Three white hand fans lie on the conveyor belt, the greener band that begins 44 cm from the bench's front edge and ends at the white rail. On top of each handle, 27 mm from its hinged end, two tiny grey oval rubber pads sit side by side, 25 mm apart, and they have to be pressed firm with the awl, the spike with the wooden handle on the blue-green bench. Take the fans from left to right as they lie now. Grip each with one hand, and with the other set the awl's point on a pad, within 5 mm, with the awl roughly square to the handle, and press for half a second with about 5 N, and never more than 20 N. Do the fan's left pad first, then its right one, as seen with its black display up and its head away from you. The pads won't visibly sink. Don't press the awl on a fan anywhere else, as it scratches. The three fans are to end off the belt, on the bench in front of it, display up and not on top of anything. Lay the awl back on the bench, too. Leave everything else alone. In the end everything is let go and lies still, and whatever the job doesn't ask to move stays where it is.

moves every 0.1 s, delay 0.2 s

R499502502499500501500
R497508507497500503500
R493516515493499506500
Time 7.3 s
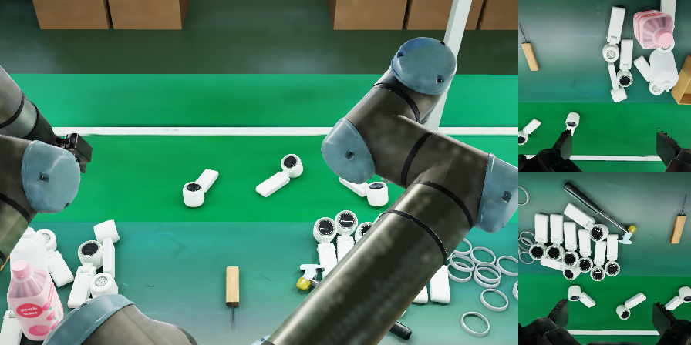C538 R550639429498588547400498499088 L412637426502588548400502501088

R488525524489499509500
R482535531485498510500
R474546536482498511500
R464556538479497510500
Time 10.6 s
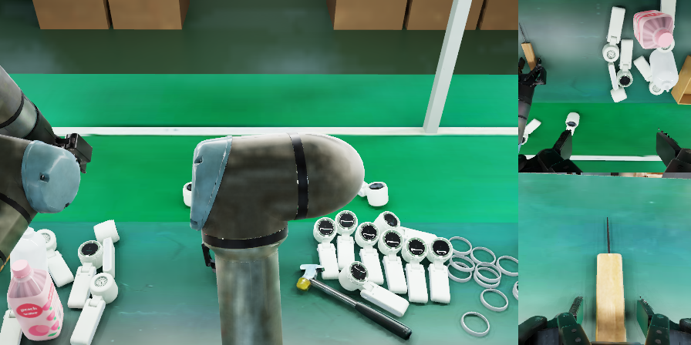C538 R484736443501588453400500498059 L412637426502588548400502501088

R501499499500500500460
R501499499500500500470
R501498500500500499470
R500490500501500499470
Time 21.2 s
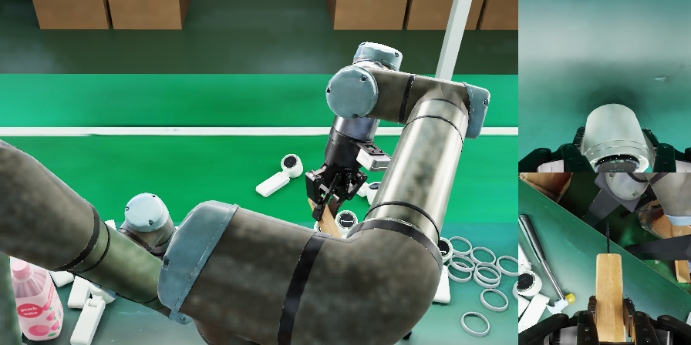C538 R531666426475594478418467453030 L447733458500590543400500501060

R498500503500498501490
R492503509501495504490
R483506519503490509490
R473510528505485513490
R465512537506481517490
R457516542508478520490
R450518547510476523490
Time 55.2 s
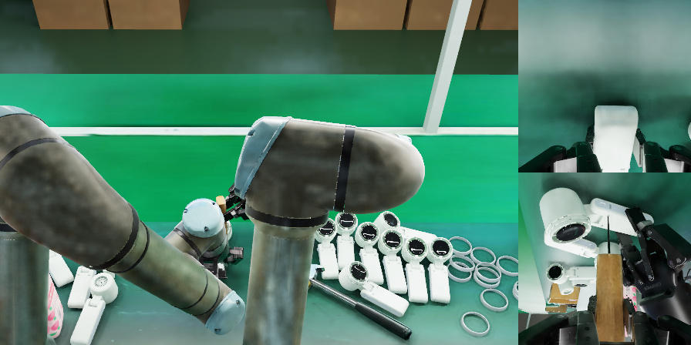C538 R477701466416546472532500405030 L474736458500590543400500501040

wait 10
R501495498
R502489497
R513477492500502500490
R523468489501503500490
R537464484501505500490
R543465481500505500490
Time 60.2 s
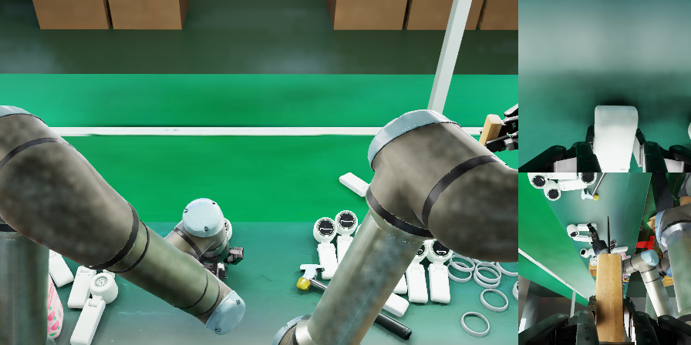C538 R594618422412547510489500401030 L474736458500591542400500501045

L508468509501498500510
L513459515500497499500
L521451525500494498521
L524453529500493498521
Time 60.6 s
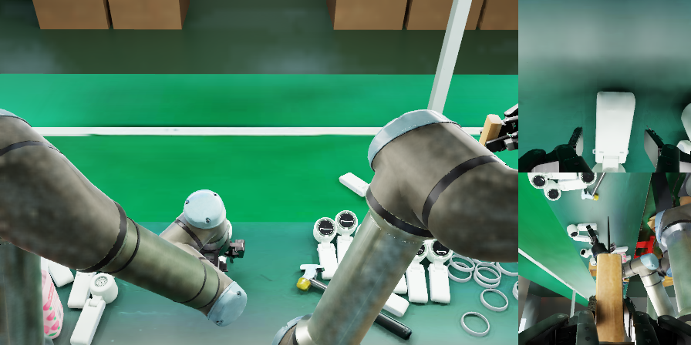C538 R594618422412547510489500401030 L476727461499591542400500499067

L527452533501492498521
L526453532501492499509
L526452532501492498500
L526454532500492498500
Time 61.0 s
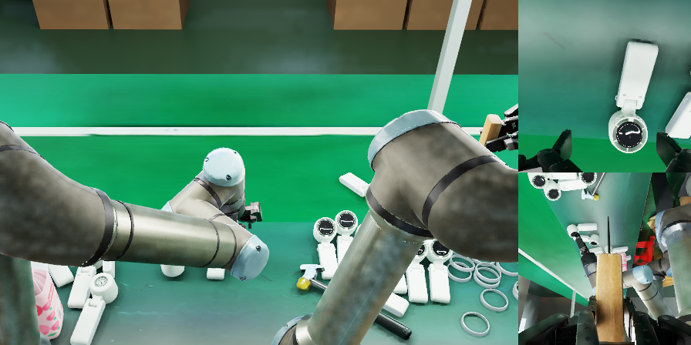C538 R594618422412547510489500401030 L484710472497590543401502489088

L526456531500492498500
L524457531500492499500
L518468523500494499500
L513478516500496499500
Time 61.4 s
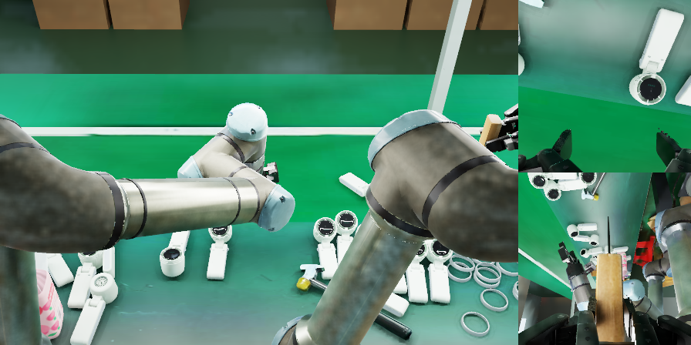C538 R594618422412547510489500401030 L493693484495590542402504479088

L506491507
L503496503
hold
hold
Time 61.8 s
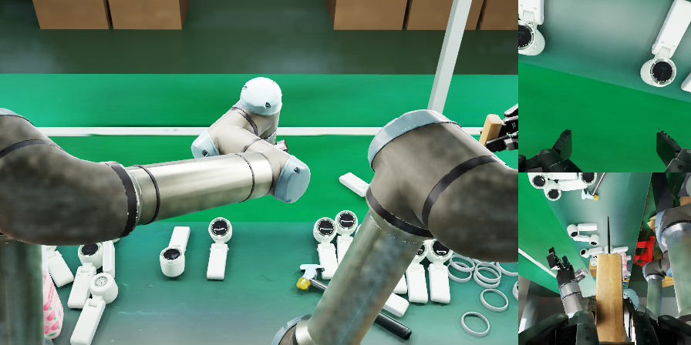C538 R594618422412547510489500401030 L497687488494590542403505476088

L504500503
L513501508
L528502515
L543504522
L556506527
L566510530
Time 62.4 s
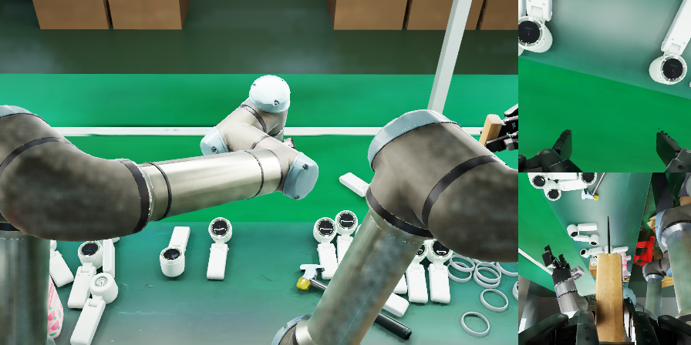C538 R594618422412547510489500401030 L505688493494590542403505476088

L574516531501500501500
L579522530
L581528527
L581533523501500500500
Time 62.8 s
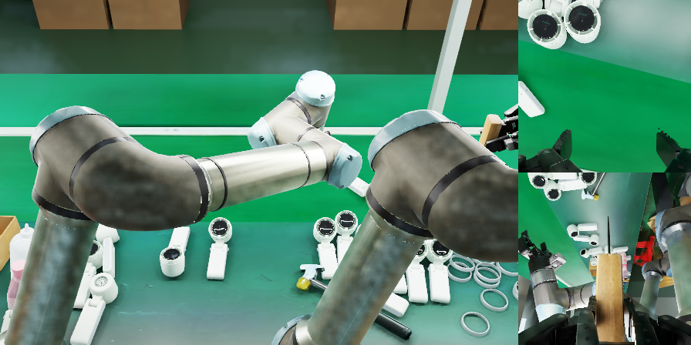C538 R594618422412547510489500401030 L530693505493590543403504476088

L579536518
L575539513
L568541508501500500500
L559541504
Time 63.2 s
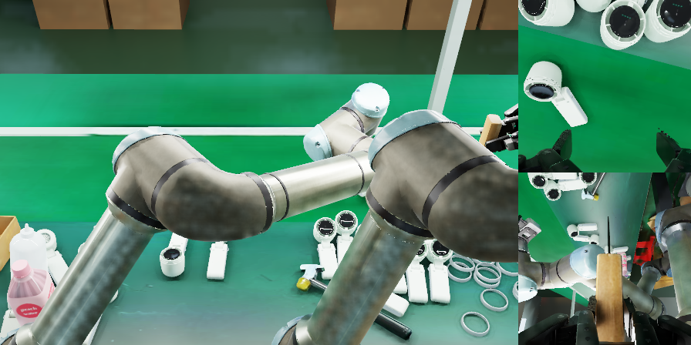C538 R594618422412547510489500401030 L559705513493590544403505476088

L550537501
L541531499
L530525498
L518516498
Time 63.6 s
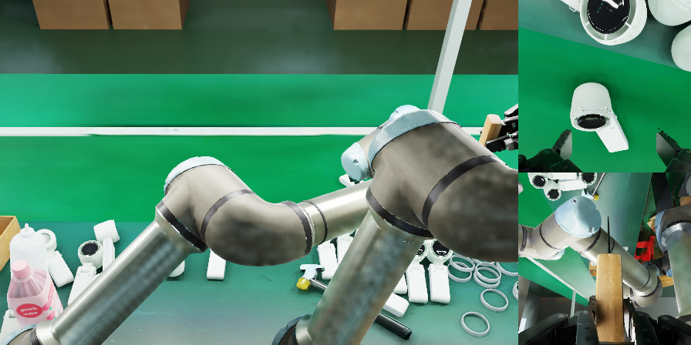C538 R594618422412547510489500401030 L578718515493589545403505476088

L508508499
L502503499
hold
hold
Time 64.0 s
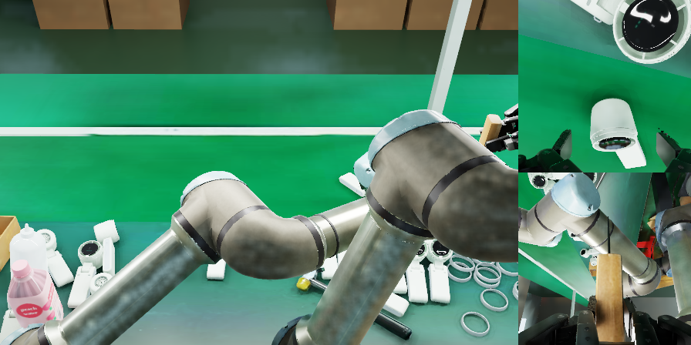C538 R594618422412547510489500401030 L582722515493589545403505476088

hold
hold
L500504502501500498500
L498509506502499497500
L497512508501498496500
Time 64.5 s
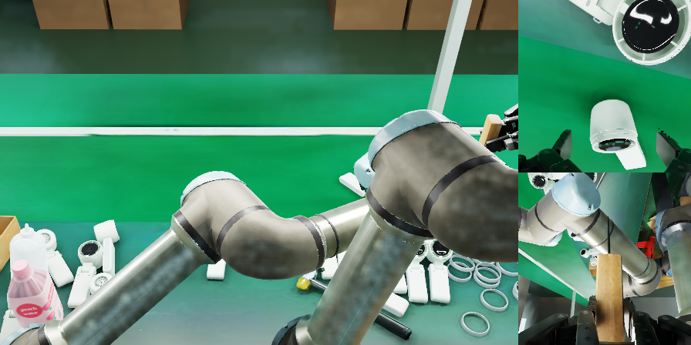C538 R594618422412547510489500401030 L582723515494589545403505476088

L496510510501498497500
L497513509500498497500
L496516508
L497516508500499499500
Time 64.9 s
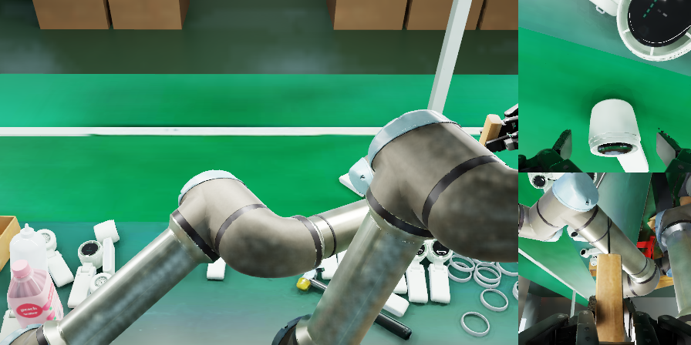C538 R594618422412547510489500401030 L582727518497588547404510474088

L498516508
L499513507500499499500
L499509506
L499507505
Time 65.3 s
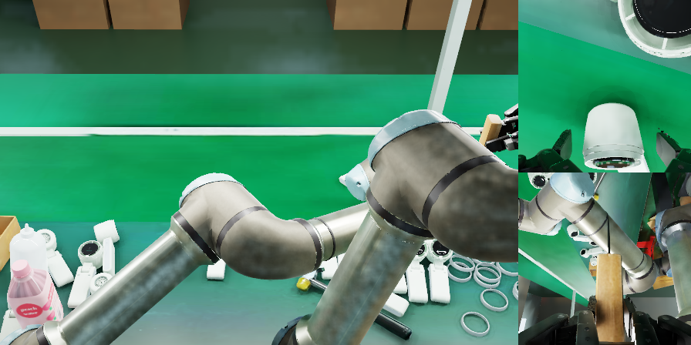C538 R594618422412547510489500401030 L581732520497588547404511473088

L499505503500500500460
L499503502500500500460
L499501501500500500460
L500499501500500500460
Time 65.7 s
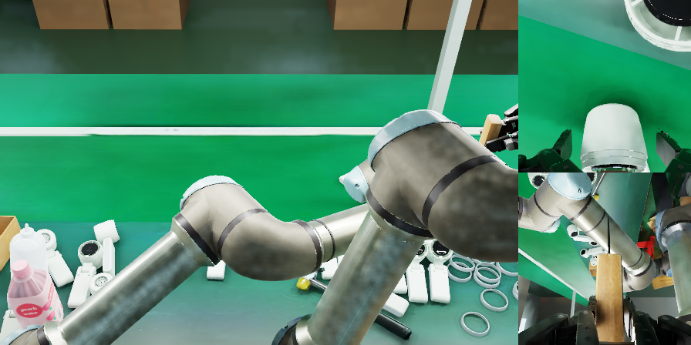C538 R594618422412547510489500401030 L581734521498588547405512472073

L499499501500500500460
L499498501500500500460
L497493500500501500460
L496486500
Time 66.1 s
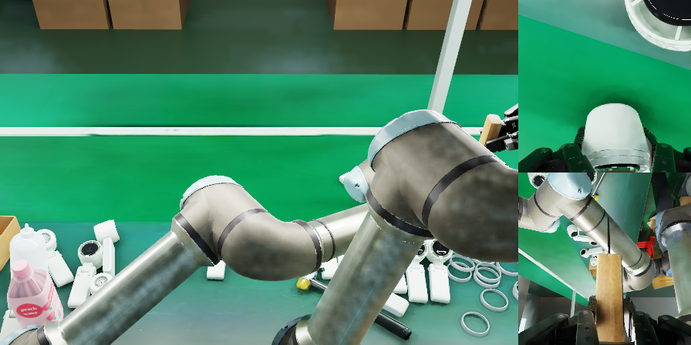C538 R594618422412547510489500401030 L581734521498588547405512472059

L486473498500505500490
L477464497500508500490
L464458494500512500490
L460458494500513499490
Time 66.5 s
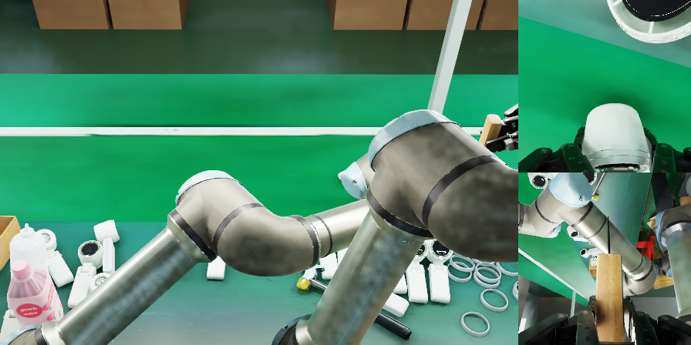C538 R594618422412547510489500401030 L576727520500589546403511478059

L456459492500515500490
L456458493501515500490
L456459492501515500490
L456459493500514499490
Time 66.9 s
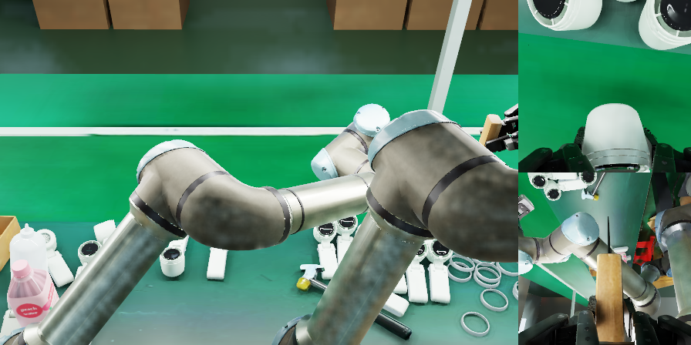C538 R594618422412547510489500401030 L561712517508589546401511495059

L456459492500515499490
L456459492500515500490
L457461492501514500490
L459462493500513500490
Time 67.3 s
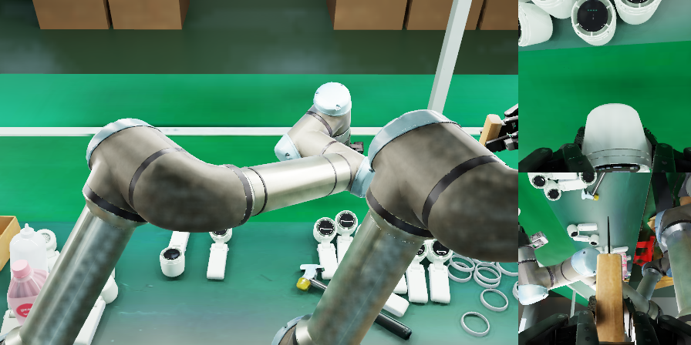C538 R594618422412547510489500401030 L545698513517589543402512514059

L469472494500510499490
L478479496500507500490
L490491498500503500490
L495494500
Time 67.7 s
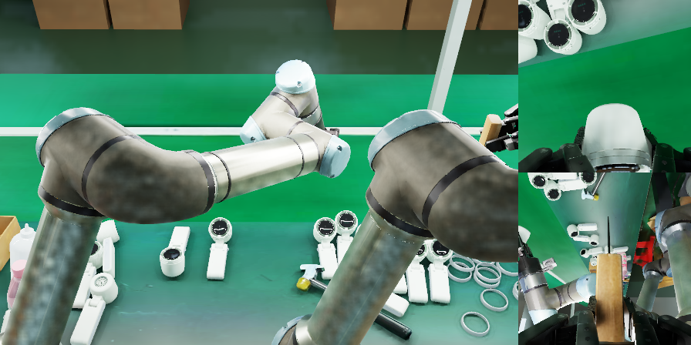C538 R594618422412547510489500401030 L534688510523589541404512527059

hold
L500498501
L500498501
hold
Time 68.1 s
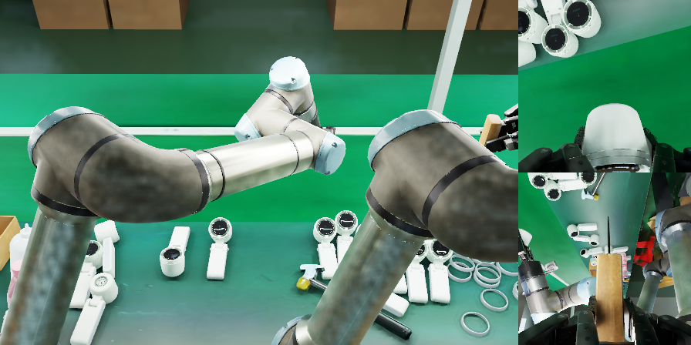C538 R594618422412547510489500401030 L533687510523589540405512528059

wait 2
L499502499
L496510493500501500490
L492523484500503500490
L487534475500504500490
L483542466500505500490
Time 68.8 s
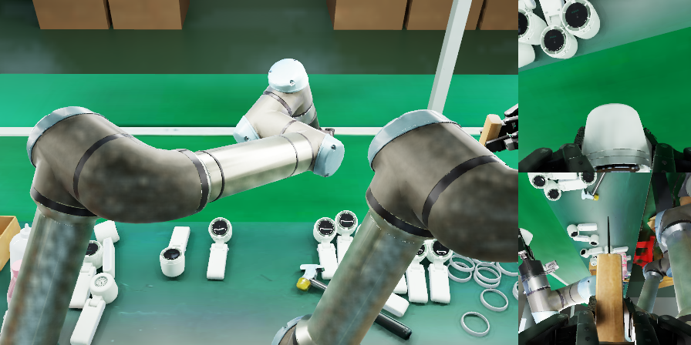C538 R594618422412547510489500401030 L531690508523589540405512529059

L477547458500505500490
L472550451500506500490
L467551446500506500490
L463549443500507500490
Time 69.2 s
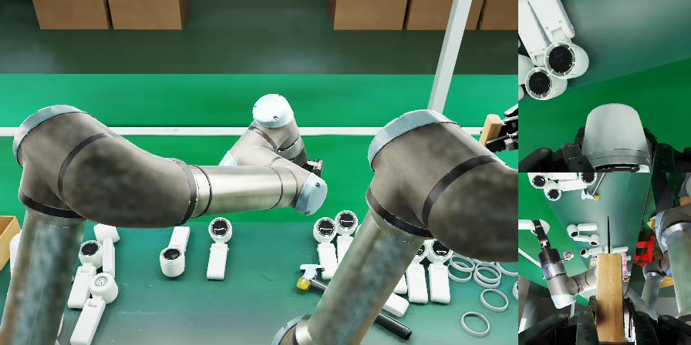C538 R594618422412547510489500401030 L523707494526589538407512535059

L460544442500507500490
L459538443500506500490
L462532447500505500490
L466525454500504499490
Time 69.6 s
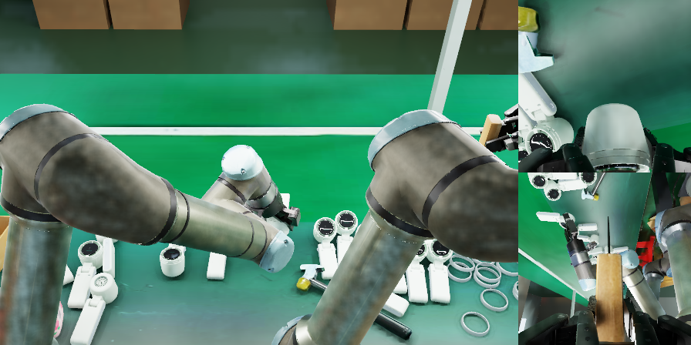C538 R594618422412547510489500401030 L510724473529589536410512543059

L474518464500504499490
L483510477
L493504490
L498501497
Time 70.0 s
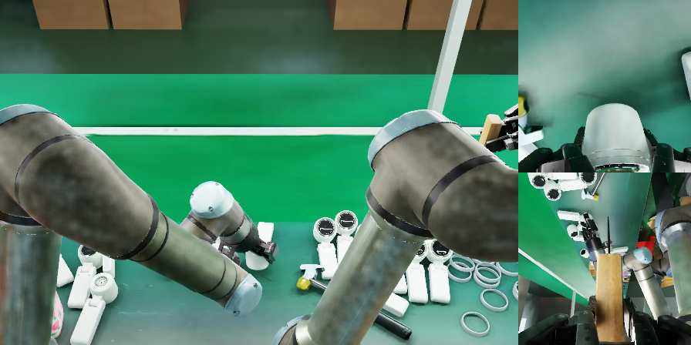C538 R594618422412547510489500401030 L500732458531588535412512547059

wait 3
L500501499
L500502499499500501490
L500503499
L501503500
L501502500499500501490
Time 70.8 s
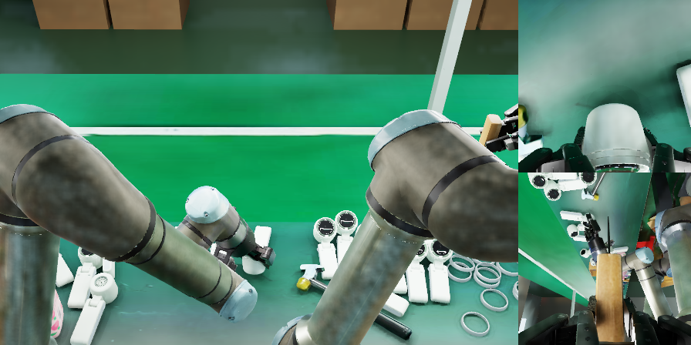C538 R594618422412547510489500401030 L499732458530589534412512547059

L501503500498501502490
L500502500
hold
hold
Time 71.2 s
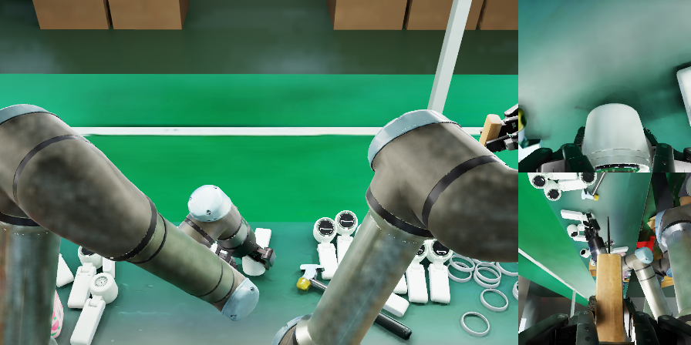C538 R594618422412547510489500401030 L499733457529590532413512547059

hold
R498505506
R493519523500497500490
R483540547499494501490
R469560570498490501490
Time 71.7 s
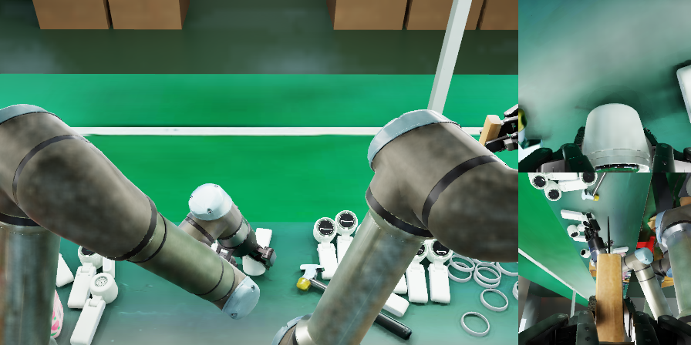C538 R593620424412547509490500401030 L499733458529590532413512547059

R450578585498488502490
R428589592498486502490
R405596589498485502490
R433563555498491501490
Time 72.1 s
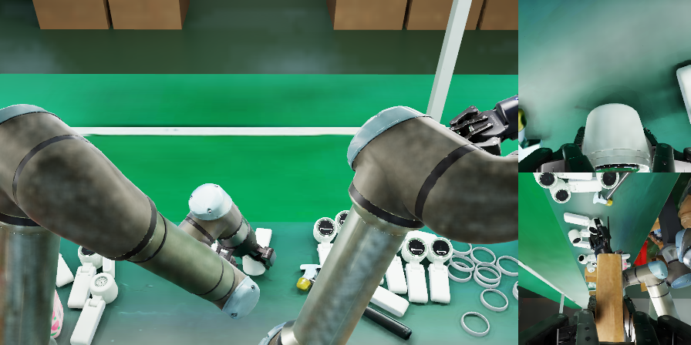C538 R576646452411546496504499400030 L499733458529590532413512547059

R423562545498491502490
R407569540497490502490
R416560533498490502490
R421553520498491501490
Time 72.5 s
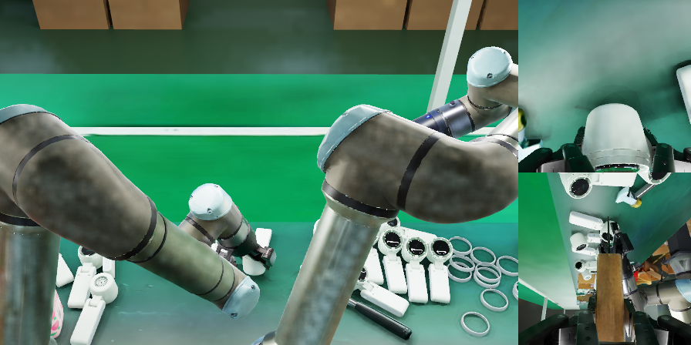C538 R544673472412544482518496402030 L499733458529590532413512547059

R421550513498492501490
R405558511497491501490
R441536503498494501490
R474516500499497501490
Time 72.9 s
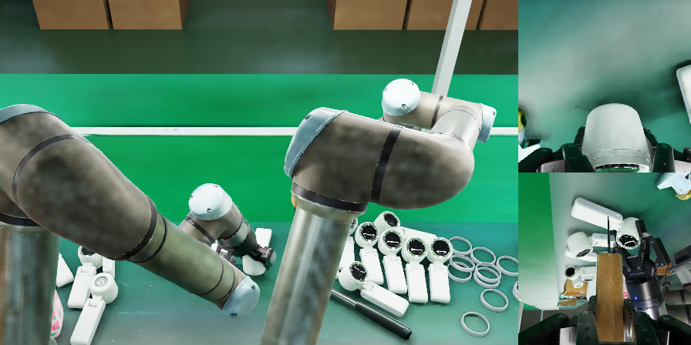C538 R513692477414543471529494405030 L499733458529590532413512547059

R494505499
R499501500
hold
hold
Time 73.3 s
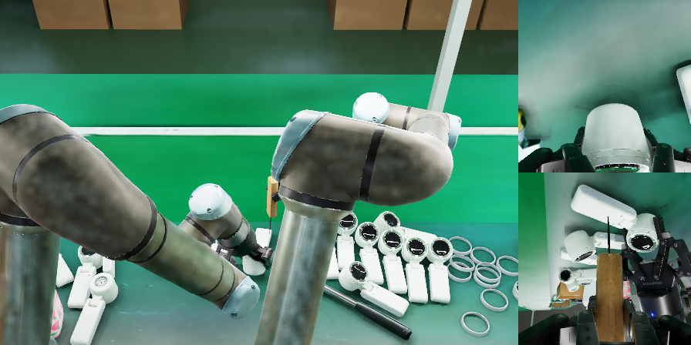C538 R507696477415542469532493405030 L499733458529590532413512547059

hold
R499501499
R499501498
R499501497
R499501497
R499500497
R499500497
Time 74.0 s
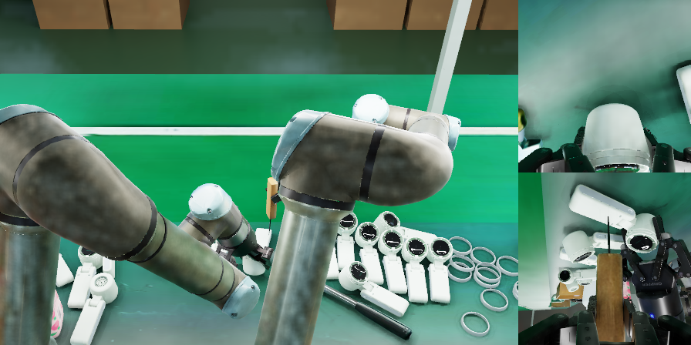C538 R507696476415541469532493405030 L499733458529590532413512547059

R499500497
R499501497
R500501497
R500500497
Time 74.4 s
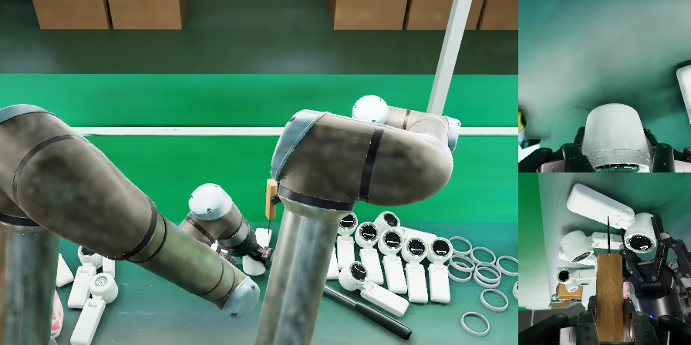C538 R506697476415541469532493405030 L499733458529590532413512547059

R500500497
R499500497
R499500497
R499500497
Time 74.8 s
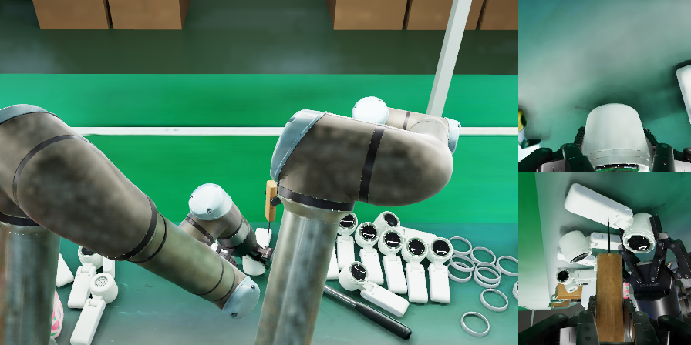C538 R506697475415541469532493405030 L499733458529590532413512547059

R500501497
R500501497
R500501497
R499500497
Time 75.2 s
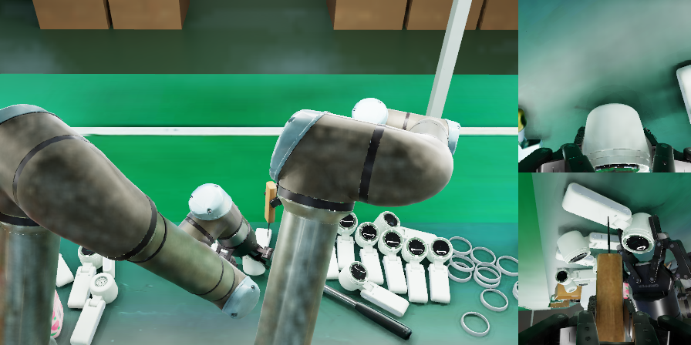C538 R506697474415541469532493405030 L499733458529590532413512547059

R499500497
R499500497
R499501497
R499501497
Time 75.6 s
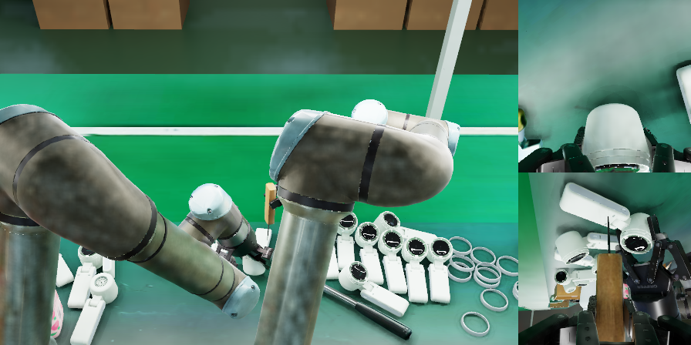C538 R506698473415541469532493405030 L499733458529590532413512547059

R499501497
R499500497
R499500497
R499500497
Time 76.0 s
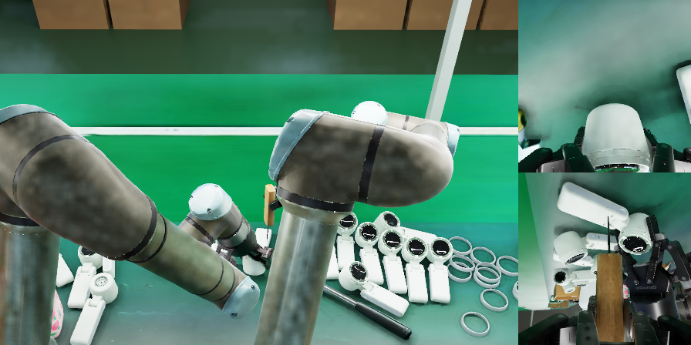C538 R505698472415541469532493405030 L499733458529590532413512547059

R499501498
R499501498
R499501497
R499501497
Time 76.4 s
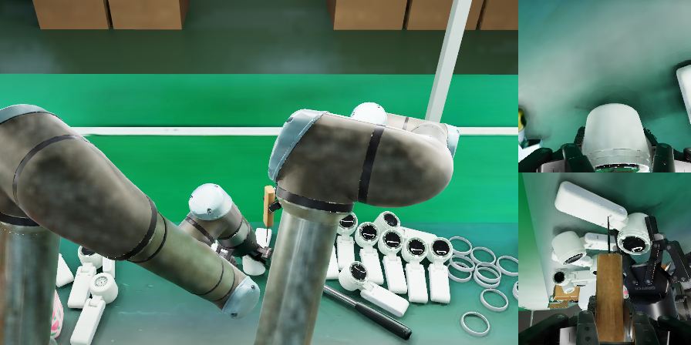C538 R505698472415541469532493405030 L499733458529590532413512547059

R499500498
R499500498
R498500498
R498501498
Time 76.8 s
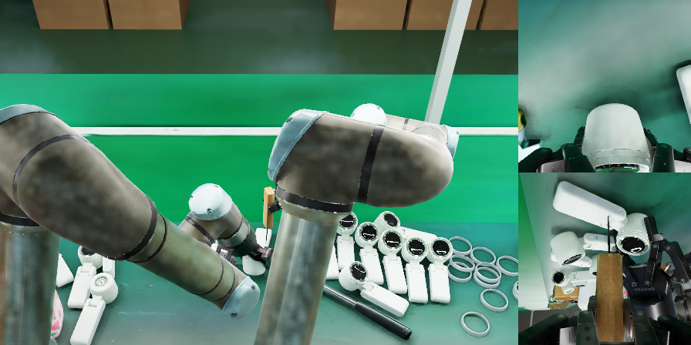C538 R505699471415541469532493405030 L499733458529590532413512547059

hold
hold
R499500499
R498500499
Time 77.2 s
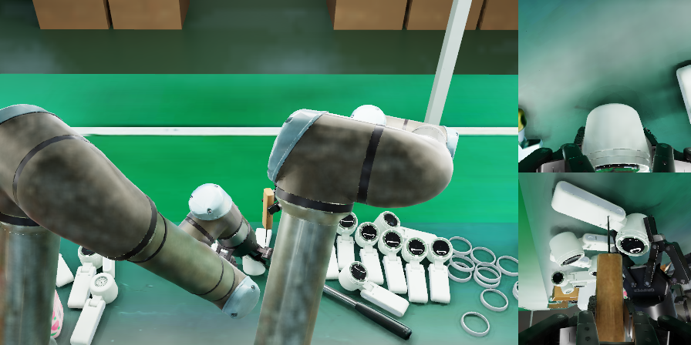C538 R504699470415542469532493405030 L499733458529590532413512547059

hold
R498500500
R499501499
hold
R499501499
hold
